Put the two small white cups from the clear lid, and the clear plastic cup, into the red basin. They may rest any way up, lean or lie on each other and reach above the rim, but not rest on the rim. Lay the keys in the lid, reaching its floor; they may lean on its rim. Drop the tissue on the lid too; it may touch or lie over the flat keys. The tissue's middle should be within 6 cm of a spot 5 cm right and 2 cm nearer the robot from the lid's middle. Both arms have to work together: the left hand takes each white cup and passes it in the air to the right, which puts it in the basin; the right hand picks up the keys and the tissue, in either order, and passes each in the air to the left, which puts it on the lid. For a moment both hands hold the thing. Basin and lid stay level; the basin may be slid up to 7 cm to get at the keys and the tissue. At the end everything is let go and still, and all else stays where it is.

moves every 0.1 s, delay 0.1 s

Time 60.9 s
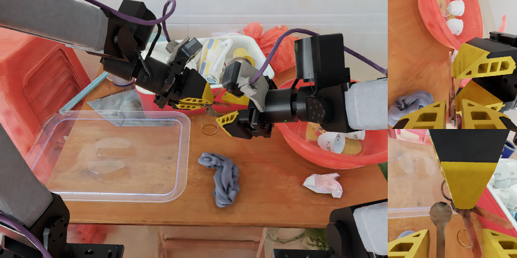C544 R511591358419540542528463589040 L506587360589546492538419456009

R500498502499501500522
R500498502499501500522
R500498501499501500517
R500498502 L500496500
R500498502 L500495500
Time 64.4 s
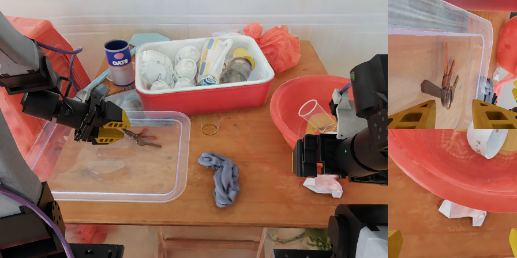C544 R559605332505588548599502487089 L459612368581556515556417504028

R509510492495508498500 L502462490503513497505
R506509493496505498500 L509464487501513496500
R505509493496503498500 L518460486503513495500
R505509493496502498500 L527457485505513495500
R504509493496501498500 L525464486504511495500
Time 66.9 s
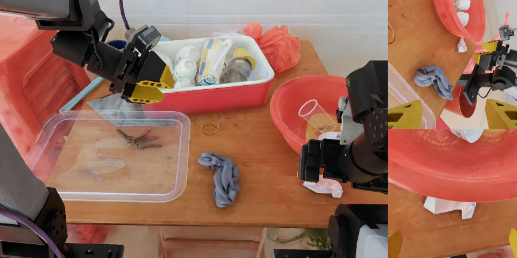C544 R562608330511590542597499478089 L486581361587549492541420457051

L505484501503500496500
L505484501502500496500
L505485501502501496500
L504487501502501497500
L503491500
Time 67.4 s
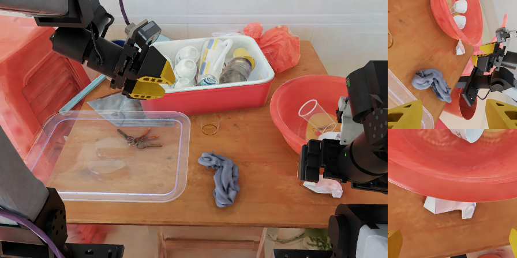C544 R562608330511590542597499478089 L487578362588548493540420455051

L501496498
L500499498
hold
hold
hold
hold
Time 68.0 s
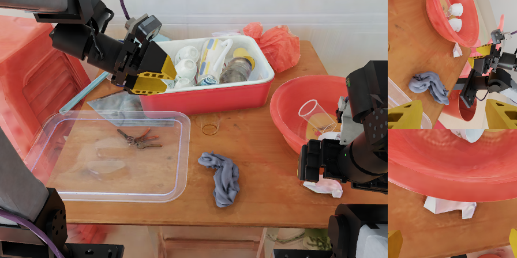C544 R562608330511590542598499478089 L487577362588546493538420454051

hold
hold
hold
hold
R499508504500501500500
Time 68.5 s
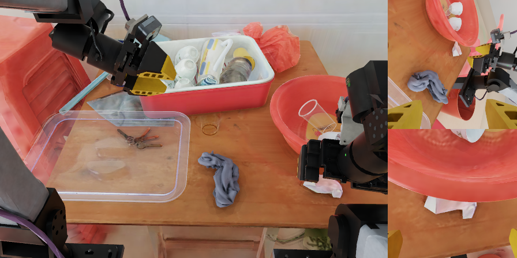C544 R562608330511590542598499478089 L487577361588546493539420455051

R499517508500503500500
R499525513501504500500
R500522519504505500500
R502515522508506499500
R504510523509505498500
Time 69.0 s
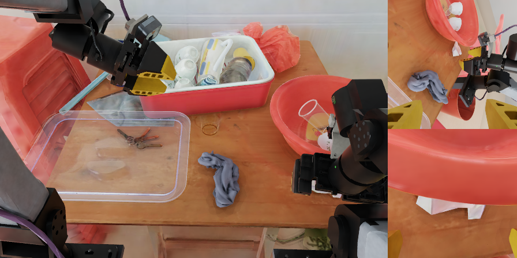C544 R561618329509594534597499477089 L487577361588546493539420455051

R504507521510504498500
R505505518509503498500
R505503516508503498500
R504501515507503498500
R504501514506502498500
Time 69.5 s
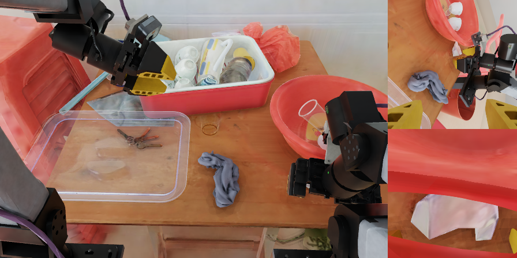C544 R561623331509593536597500476089 L487577361588546493538420454051

R504502512506502498500
R504503511506502498500
R504502511506502498500
R503502508505502498500
R503502506503502498500
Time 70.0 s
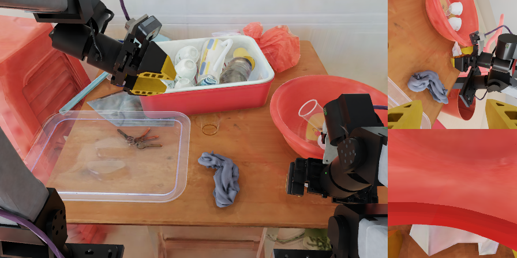C544 R561625334510591539597500476089 L487577361588546493538420454051

R502502503502502498500
R502502502502502499500
R502502502502503499500
R502502502502503499500
R502502501
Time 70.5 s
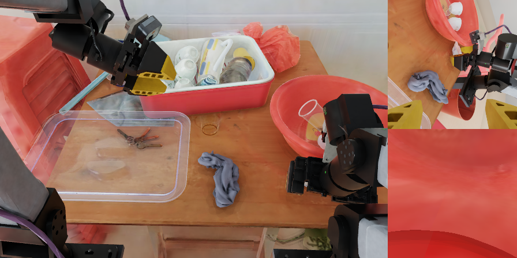C544 R562625335511591541597499475089 L487577361588546493538420454051

hold
R501502498
R500502498
R500502497
R499502497
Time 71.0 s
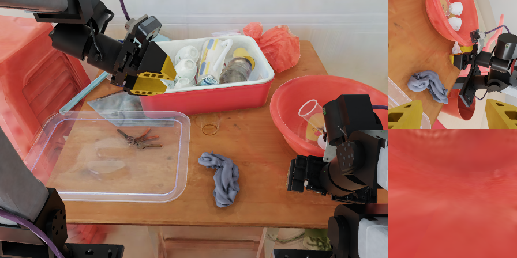C544 R562625336513590543596499473089 L487577361588546493538420454051

R499502497
R499502497498499500463
R499502497498499500463
R499502496498499500480
R499502496498499500485
R499501496498499500485
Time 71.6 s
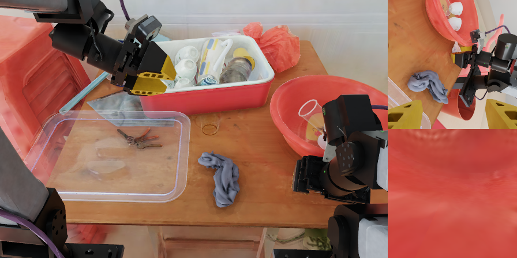C544 R562625336513589543596499472068 L487577361588546493538420454051

R499501496498499500485
R489497497
R478492497
R469487497500498500490
R470481497501500500490
R474477502506497500490
R477472509511493500490
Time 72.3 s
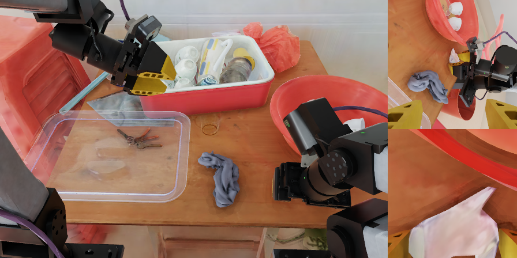C544 R550625332507591541599499486068 L487577361588546493538420454051

R477468515516489500490
R474464519518485501490
R471461522519483501490
R471461523519481501490
R470461525519479501490
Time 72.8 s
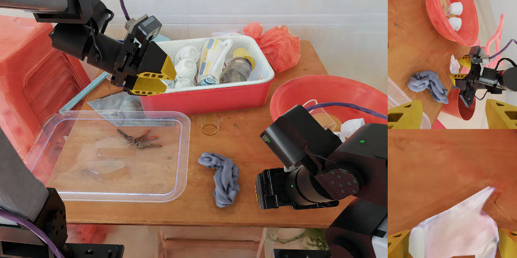C544 R541621331498587549600498508068 L487577361588546493538420454051

R468458528521478502490
R465455533522476504490
R462452536523474505490
R460450538523473507490
R459448540523472508490
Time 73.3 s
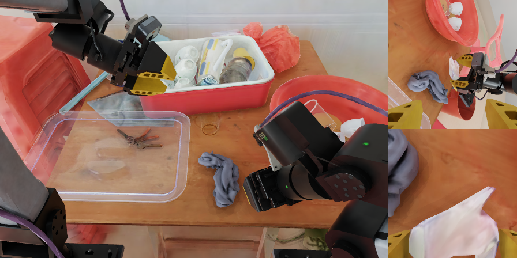C544 R534617334487582555593491536068 L487577361588546493538420454051

R458447541523471508490
R457446541524470508490
R457445541524469508490
R464448536522476509490
R464445537523475509490
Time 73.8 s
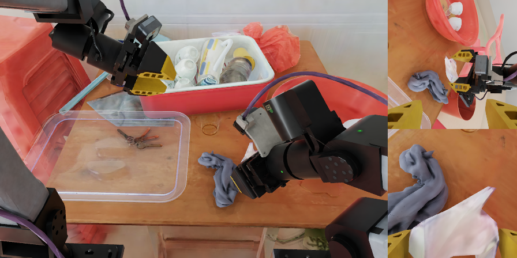C544 R526612341469577556579487560068 L487577361588547493539420454051

R463443538524474509490
R461442541525471509490
R467445536524477509490
R467444535525476509490
R467443536526475508490
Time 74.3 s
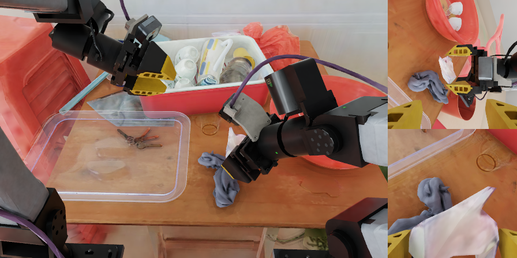C544 R519607347454572551561484578068 L487577361588547493539420454051

R465439541527472508490
R471444536524478508490
R471446533524477508490
R474448530524479508490
R475449532524479508490
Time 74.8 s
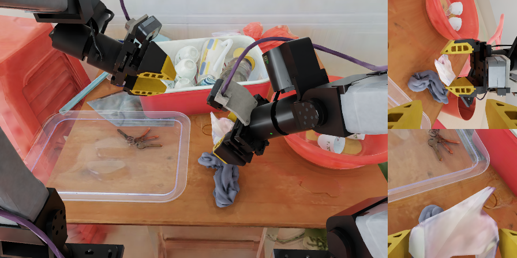C544 R511601353440567544540478589068 L487577361588547493539420454051

R480453528521485507490
R485457523519490507490
R488461520517493507490
R490463520515495507490
R491464520515496507490
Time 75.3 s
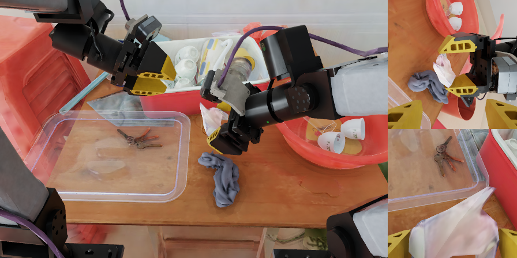C544 R508598356433563540529473592068 L487577361588547493539420454051

R492464521515497506490
R493468519513498506490
R495478513510499504490
R497488507505499502490
R499495503
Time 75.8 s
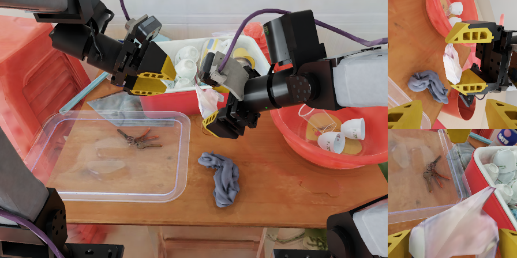C544 R505590360429554544528464589068 L487577361588547493539420454051

R500498501
hold
R501502500
R500502500
R500502500
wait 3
L510505499
L519510498
